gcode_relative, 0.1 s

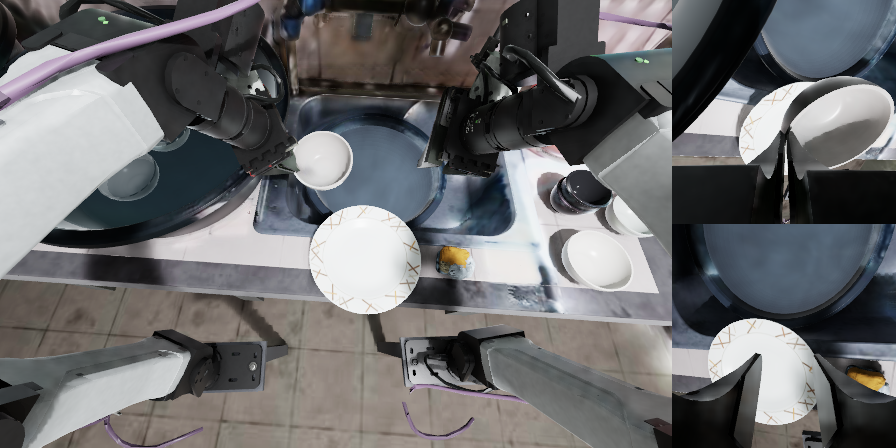R 300 -170 389, 54 12 -83, -14 -96 -23, 41. L 299 63 390, 42 -26 -87, 27 -88 40, 2. Camera 42 4 752, 39 -2 -92, -2 -100 2

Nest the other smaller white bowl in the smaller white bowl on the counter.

T1 G91 G1 X1.8 Y9.7 Z0.1 A0.0 B-0.2 C1.6 S41.7
T2 G91 G1 X3.8 Y-9.6 Z-9.1 A0.7 B1.7 C-0.4 S0.0
